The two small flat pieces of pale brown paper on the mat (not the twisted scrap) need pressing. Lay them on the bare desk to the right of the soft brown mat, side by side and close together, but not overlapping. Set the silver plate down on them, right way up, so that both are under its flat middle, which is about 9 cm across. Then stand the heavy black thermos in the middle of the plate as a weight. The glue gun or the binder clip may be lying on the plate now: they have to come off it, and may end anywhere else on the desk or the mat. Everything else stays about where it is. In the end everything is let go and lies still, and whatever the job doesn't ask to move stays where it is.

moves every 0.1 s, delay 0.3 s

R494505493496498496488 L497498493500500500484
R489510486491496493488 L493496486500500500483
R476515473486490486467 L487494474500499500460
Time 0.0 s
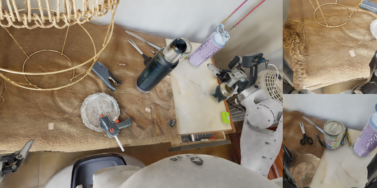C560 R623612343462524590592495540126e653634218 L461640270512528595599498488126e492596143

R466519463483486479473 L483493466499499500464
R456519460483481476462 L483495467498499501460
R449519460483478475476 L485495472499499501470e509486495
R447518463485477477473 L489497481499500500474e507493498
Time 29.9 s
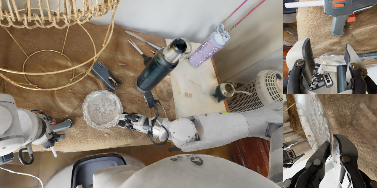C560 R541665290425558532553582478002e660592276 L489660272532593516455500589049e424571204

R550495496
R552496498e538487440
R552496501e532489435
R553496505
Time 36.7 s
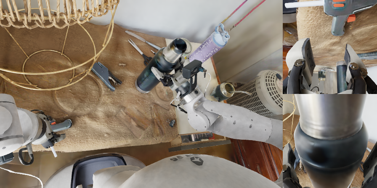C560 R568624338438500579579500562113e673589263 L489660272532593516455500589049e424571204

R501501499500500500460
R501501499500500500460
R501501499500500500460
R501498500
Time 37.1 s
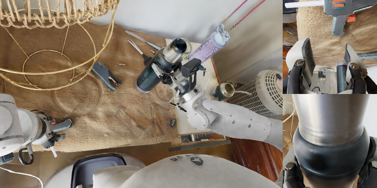C560 R567624338438500578578499562094e673589263 L489660272532593516455500589049e424571204

R500495500
R500488500
R500481500
R499475500
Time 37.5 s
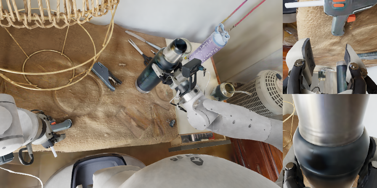C560 R567624338438500578578499562094e673589263 L489660272532593516455500589049e424571204

R497469501503500502490
R496474501504500502490
R497482501504499502490
R497487500503499502490
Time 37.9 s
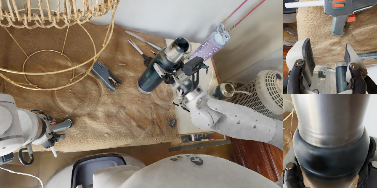C560 R568621338439504579579500561094e675588261 L489660272532593516455500589049e424571204

R498487501503499502490
R498487501503500502490
R498487501503500502490
R497490501
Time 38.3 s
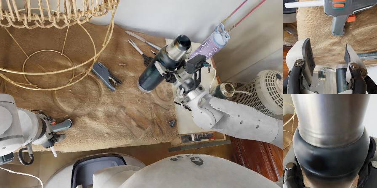C560 R568619338438503579579500562094e675587261 L489660272532593516455500589049e424571204

R497494500
R498496499
R499498500
R500498500
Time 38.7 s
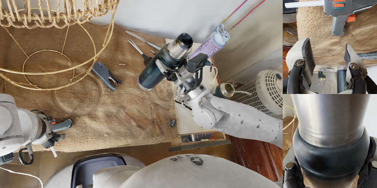C560 R568617338439501579579500561094e675587261 L489660272532593516455500589049e424571204

hold
hold
hold
hold
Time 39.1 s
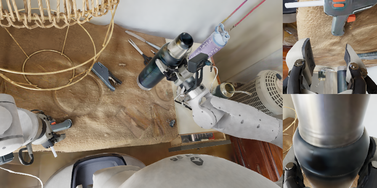C560 R567616338438500579579500562094e675587261 L489660272532593516455500589049e424571204

R507500500
R513500499
R523500499500502499490
R529500497
R538501497500503500490
R543502497500504500490
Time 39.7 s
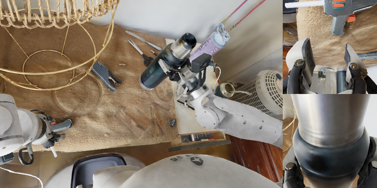C560 R572615338439500579579500561094e678585256 L489660272532593516455500589049e424571204

R545502497500504499490
R545502496499504499490
R545502497499505500490
R545502497500505500490
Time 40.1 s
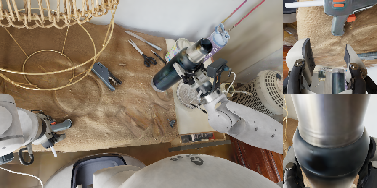C560 R589615337442500582582499558094e683582243 L489660272532593516455500589049e424571204

R545504497500505500490
R548506497499505500490
R547507497498505499490
R548507497499505499490e500484481
